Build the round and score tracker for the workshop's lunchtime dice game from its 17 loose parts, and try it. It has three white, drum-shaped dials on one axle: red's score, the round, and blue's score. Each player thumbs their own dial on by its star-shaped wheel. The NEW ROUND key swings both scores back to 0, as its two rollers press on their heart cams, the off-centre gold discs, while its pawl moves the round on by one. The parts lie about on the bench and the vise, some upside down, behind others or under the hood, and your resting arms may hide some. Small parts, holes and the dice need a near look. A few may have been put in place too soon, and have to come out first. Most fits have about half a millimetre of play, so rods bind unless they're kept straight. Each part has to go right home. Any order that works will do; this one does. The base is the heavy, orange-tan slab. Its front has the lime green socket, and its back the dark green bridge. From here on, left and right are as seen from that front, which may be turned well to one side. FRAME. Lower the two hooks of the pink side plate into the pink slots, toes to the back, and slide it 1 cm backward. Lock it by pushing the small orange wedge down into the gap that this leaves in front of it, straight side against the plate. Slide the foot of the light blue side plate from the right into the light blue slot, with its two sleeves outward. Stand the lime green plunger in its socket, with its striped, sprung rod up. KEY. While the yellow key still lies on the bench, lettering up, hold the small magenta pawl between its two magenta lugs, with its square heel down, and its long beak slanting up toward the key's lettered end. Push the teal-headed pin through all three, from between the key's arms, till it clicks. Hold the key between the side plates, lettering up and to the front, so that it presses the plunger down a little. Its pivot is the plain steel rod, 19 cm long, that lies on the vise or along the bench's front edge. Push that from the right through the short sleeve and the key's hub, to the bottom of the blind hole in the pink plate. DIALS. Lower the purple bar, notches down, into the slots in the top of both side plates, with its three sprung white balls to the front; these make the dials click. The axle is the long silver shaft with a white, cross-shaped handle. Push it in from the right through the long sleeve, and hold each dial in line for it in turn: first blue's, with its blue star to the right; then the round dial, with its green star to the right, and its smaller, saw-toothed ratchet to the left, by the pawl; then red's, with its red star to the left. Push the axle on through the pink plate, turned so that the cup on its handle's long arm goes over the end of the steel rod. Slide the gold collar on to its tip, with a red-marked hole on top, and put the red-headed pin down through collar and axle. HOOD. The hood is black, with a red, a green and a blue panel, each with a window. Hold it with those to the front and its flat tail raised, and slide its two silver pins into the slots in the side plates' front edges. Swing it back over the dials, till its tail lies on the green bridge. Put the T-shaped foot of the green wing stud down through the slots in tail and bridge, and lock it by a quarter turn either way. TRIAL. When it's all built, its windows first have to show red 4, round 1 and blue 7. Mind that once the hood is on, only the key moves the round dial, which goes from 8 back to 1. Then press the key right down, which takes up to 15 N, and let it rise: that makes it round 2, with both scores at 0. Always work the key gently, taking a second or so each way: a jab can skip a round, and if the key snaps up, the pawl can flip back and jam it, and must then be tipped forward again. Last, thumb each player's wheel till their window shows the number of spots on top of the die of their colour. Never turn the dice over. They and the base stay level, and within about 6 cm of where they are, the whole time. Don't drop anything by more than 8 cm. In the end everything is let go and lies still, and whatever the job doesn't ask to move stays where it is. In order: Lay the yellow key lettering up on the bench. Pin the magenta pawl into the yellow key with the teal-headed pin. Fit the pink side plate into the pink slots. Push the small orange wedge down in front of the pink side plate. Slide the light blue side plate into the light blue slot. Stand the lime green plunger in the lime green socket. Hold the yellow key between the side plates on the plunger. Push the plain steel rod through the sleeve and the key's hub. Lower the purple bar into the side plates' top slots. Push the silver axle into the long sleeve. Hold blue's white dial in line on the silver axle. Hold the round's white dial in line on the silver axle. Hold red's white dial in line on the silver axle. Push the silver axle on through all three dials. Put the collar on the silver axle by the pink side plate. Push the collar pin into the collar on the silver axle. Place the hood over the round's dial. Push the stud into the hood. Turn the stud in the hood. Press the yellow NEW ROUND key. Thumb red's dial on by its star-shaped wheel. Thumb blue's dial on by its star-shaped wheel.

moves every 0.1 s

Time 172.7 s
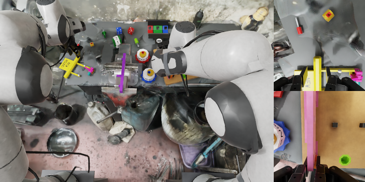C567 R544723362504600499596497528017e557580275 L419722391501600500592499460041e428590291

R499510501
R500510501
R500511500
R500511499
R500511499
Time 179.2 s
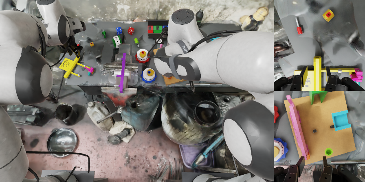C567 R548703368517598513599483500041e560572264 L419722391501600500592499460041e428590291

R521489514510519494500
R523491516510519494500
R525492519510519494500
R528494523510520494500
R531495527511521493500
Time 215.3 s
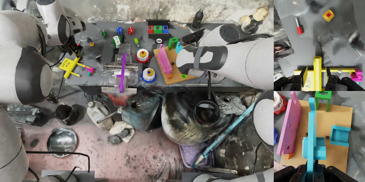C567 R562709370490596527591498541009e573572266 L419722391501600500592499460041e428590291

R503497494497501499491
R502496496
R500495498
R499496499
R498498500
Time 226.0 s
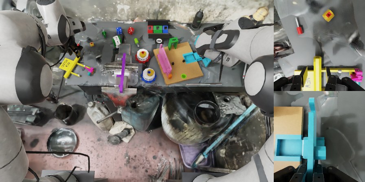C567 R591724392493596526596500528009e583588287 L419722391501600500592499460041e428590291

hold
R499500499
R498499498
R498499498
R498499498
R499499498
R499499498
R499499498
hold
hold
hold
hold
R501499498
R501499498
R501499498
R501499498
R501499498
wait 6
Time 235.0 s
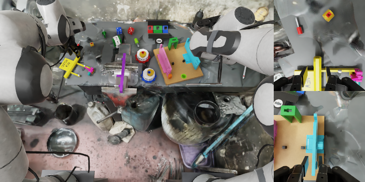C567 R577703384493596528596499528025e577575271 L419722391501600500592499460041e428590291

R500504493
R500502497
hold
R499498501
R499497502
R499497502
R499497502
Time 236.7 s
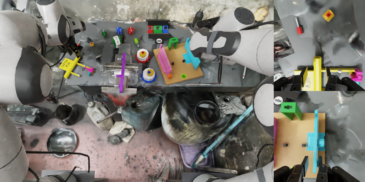C567 R577704383493596526596499528025e577574271 L419722391501600500592499460041e428590291

R496485502500500500513
R490469504500500500513
R475456511500499500512
R462450516
R455459518
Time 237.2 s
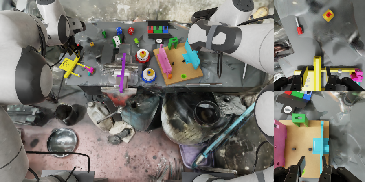C567 R570692387493596526596499528038e575572268 L419722391501600500592499460041e428590291

R454471519
R457483519
R459492521
R459497524
R457501526
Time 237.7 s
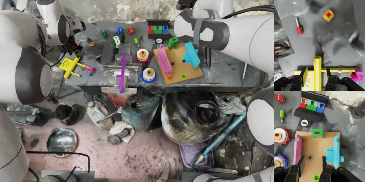C567 R553683392493596526596499528039e571573268 L419722391501600500592499460041e428590291

R455506528
R454509529
R453510529
R453513529500499500500
R453515530
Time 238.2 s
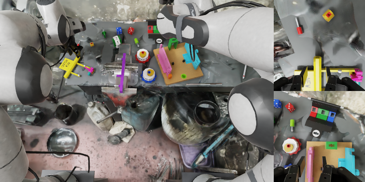C567 R537684399494596526596498529039e566577274 L419722391501600500592499460041e428590291

R453517530
R454521529
R454524529
R455526529
R456530528499499501500
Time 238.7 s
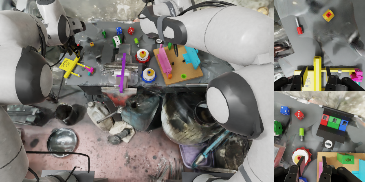C567 R521689407494596526596498529039e560585283 L419722391501600500592499460041e428590291

R458533528
R459536527
R462540526
R465545524
R468545522
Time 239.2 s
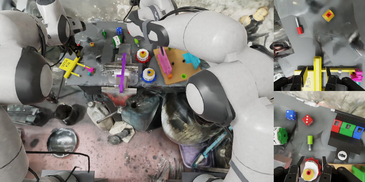C567 R508700413495597525595498530039e553597291 L419722391501600500592499460041e428590291

R475544519
R480540517
R484535515
R487530513501499502500
R489526511
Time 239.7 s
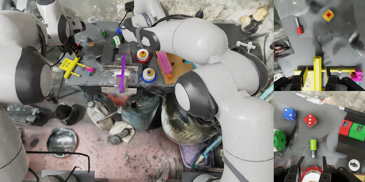C567 R504711416495597524595497530039e550607296 L419722391501600500592499460041e428590291

R491522510501499503500
R492520509502499503500
R492518508502499503500
R492518508502499503500
R492518508502499503500
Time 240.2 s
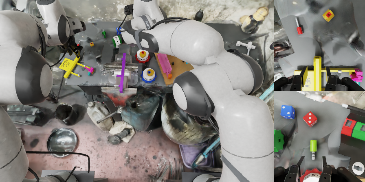C567 R503716416496597524595497530039e549610297 L419722391501600500592499460041e428590291

R492517508502499503500
R492515508502500503500
R492512508502500503500
R493510508502500503500
R493509508502499503500
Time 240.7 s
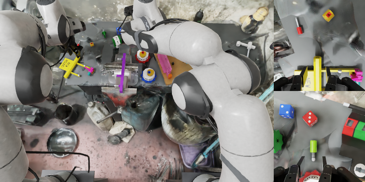C567 R503718416496597523595497530039e549612298 L419722391501600500592499460041e428590291

R493509507502499503500
R493509506502499503500
R494508505502500503500
R497506504
R500503503
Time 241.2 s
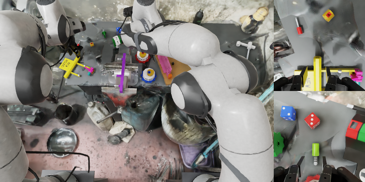C567 R501720418493597525595499531039e549613299 L419722391501600500592499460041e428590291

R501500502
R501498501
R500498500
R499498499
R500499498
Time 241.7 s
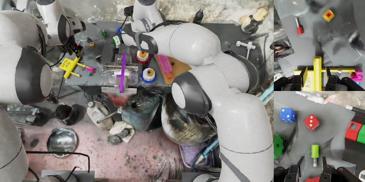C567 R501720419492596526595499530039e550614299 L419722391501600500592499460041e428590291

R500500498
R501500498
R501500498
R501500498
R501500498
R501500498
R501500498
R501500498
R501500498
R501500498
R501500498
R501504499
R500509501
R499513502
R499516504
R498518506
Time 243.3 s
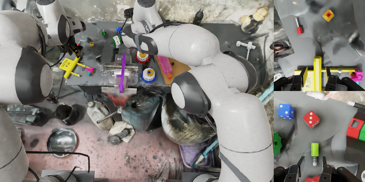C567 R501723417493597524595499530039e549615300 L419722391501600500592499460041e428590291

R497518509
R496513511
R496511512
R495510513
R495509513
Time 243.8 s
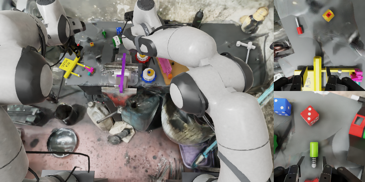C567 R502727417494597523595499531039e549618301 L419722391501600500592499460041e428590291

R495510513
R495511513
R495510512
R495508512
R495505511
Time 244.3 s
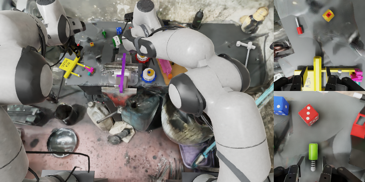C567 R501730418494597523595499531039e549621302 L419722391501600500592499460041e428590291

R495503511
R495502510
R495501509
R496502508
R497502506
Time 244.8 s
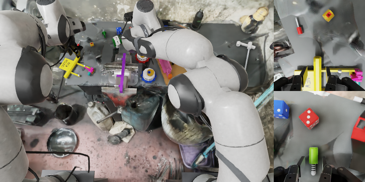C567 R501730420493597525595499530039e549622302 L419722391501600500592499460041e428590291

R498502503
hold
hold
hold
hold
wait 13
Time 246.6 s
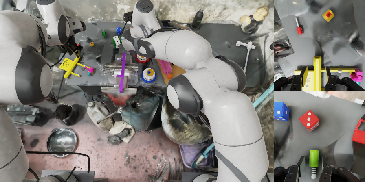C567 R500731421493596526595499531039e548624302 L419721391501600500592499460041e428590291

R501499499500500500461
R501499499500500500461
R501499499500500500464
R501499499500500500475
R501499499500500500482
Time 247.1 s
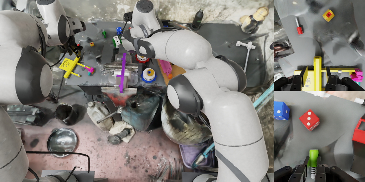C567 R500731421493596525595499531018e548624302 L419721391501600500592499460041e428590291

R501499500500500500482
R501499500500500500482
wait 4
R500496501
R500492501
R499482501
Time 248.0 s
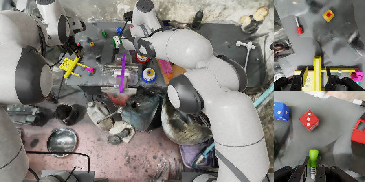C567 R500729421493596526595499531018e549622302 L419721391501600500592499460041e428590291

R499474500
R500468498
R501465496
R502475493497500499490
R502486492497500499490
